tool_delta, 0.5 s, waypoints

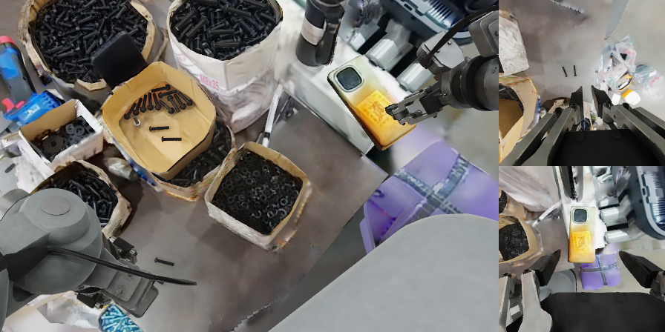R 248 787 362, -22 92 33, 82 -1 57, 95. L -184 833 86, 0 100 0, -51 0 -86, 14. Camera 964, 0 95 30, 100 0 0

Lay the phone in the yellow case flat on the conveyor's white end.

done
